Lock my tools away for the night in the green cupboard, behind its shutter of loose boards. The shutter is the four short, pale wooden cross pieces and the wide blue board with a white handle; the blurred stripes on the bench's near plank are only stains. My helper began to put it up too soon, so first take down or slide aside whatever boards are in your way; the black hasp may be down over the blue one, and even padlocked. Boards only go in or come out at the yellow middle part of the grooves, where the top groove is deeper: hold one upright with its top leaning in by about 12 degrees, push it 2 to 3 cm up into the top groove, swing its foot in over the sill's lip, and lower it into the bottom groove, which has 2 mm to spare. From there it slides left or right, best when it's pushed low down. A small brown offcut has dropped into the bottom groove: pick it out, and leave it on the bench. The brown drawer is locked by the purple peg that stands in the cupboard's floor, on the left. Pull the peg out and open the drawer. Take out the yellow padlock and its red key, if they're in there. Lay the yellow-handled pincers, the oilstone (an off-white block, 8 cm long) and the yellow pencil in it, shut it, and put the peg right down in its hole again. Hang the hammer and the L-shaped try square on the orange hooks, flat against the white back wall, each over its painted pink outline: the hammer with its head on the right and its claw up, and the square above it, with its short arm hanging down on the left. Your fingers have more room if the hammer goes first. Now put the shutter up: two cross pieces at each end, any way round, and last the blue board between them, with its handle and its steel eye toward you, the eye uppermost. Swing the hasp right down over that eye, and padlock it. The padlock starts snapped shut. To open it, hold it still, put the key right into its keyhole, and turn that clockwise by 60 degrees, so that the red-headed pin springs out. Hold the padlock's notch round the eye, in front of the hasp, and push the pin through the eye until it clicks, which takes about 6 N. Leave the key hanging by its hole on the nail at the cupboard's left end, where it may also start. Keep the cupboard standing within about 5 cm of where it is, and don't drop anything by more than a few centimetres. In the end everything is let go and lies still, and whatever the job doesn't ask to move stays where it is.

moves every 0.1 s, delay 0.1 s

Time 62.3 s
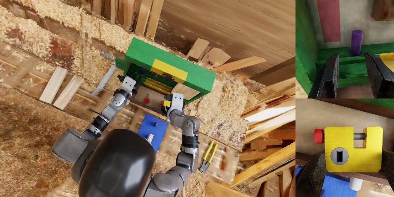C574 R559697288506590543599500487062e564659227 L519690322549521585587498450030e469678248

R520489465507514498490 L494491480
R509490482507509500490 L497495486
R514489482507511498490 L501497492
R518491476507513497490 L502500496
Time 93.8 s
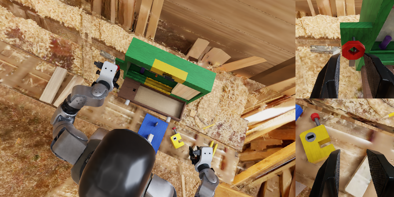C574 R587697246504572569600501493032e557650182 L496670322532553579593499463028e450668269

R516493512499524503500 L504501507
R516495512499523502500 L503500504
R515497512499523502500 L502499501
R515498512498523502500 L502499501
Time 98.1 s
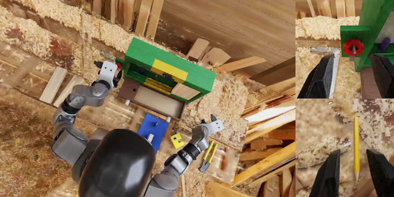C574 R614712270559577524538500408032e556667226 L496668318533552579593497463043e450670266

R503500498500500500469 L518513483508505493500
R502500498500500500469 L525519489510506492500
R502500497499500500481 L528522495512506491491
R501500498 L532521496514507491491
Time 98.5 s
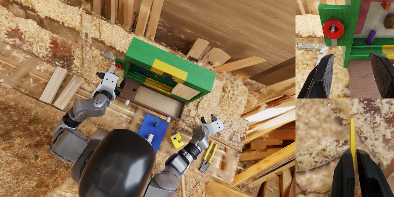C574 R614712270559576525539500408006e556667227 L501674313541544580591492458042e450673257

R501486498500500500496 L535523499513507492494
R501472498 L536523502513507494500
R498463499501495499496 L535522510511506497500
R495464498500489497496 L532519516511504500500
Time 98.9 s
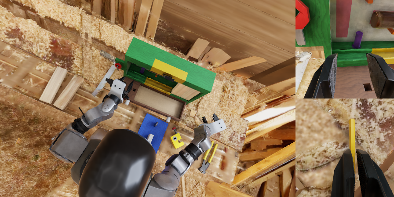C574 R615707270560576525539499408006e557667226 L511682315549528583587490452035e452675252

R491472497499483496496 L530517522509503503500
R489479499499479495496 L527517525508502505500
R487486501500477495495 L517512516505502504500
R486489502500477495495 L508509505502502502500
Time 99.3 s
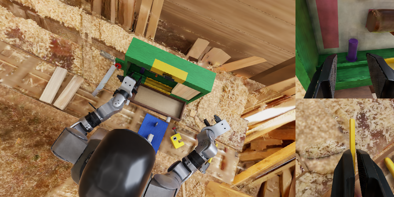C574 R612698268558574534556495417006e559666219 L521687323550520584586497450035e460676257

R486490502500477495495 L503503497
R487489502500477495496 L504500497
R487490501501477495496 L504499497
R487490502501478495495 L504500497
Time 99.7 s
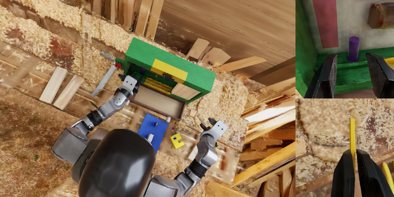C574 R607695267549572549578489438006e561663209 L521689324550520584586498449035e462676259

R486490502501478494496 L503500497
R487489503501478494496 L502499498
R487490504501478494495
R486490505501478495495
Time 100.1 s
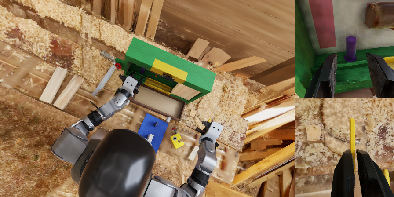C574 R601693268537570561591485462006e564659201 L522689324551520584585499448035e462676259

R484492507501478495495
R484493507501479494495
R482494510501479494495
R481494511501479495495
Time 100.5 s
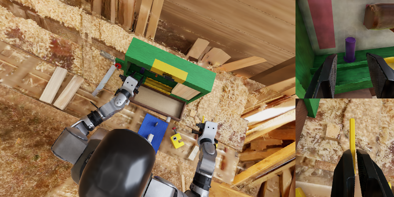C574 R594692270525568569597481484006e566655198 L522688324551519584585499448035e462676259

R479495513500478495496
R478496514500478495495
R477497517500479495496
R476499518500479495496
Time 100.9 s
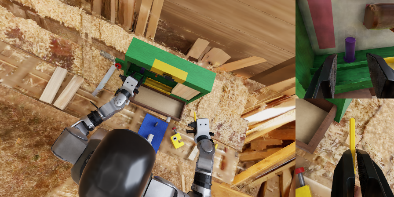C574 R584691275506568573596476515006e568653200 L522688323551520584585499448035e462676259

R475501520500479496495
R474502521499479496495
R472504523499480496495
R470505524499480497495
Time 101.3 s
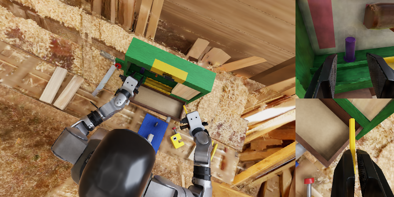C574 R574691282491568572589472537006e569653204 L522689323551520584585499448035e462676259

R481505516499487498495
R482504516499487498495
R478504519499485498495
R482501518500488498495e496507520
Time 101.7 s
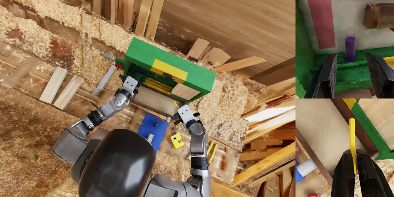C574 R565693288478570568578471555006e570654212 L522689323551520584585499448035e462676259

R483503516500488498495e495507520
R484502517500489498495
R484500519501488498495
R490501512500493499495
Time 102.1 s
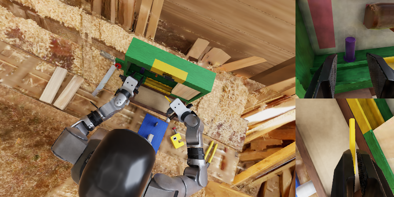C574 R556695295467571562565470569006e568656220 L522689323551520584585499448035e462676259

R492501510500494499495
R492499510501495500495
R491498511501494500495
R493498510501495500495
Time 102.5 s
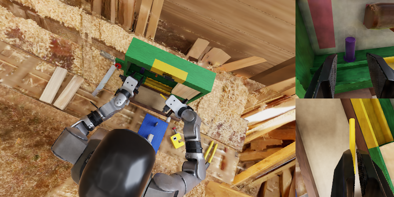C574 R553696297463573558559470575006e568656225 L522689323551520584585499448035e462676259

R495497509501496500495
R496497508502497500495
R497496508
R497495508502498501495
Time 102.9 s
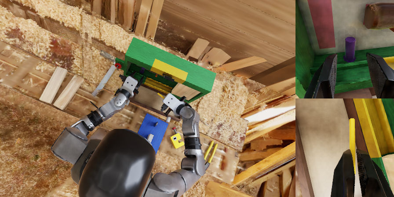C574 R550697298461573556555469578006e567656228 L522689323551520584585499448035e462676259

R497495508
R497496508502498501495
R497496507
R499495506
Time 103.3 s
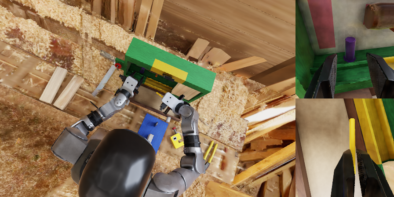C574 R549697300460573555552470579006e566656229 L522689323551520584585499448035e462676259

R500494504
R501494504
R501494505
R501494504
R501496503
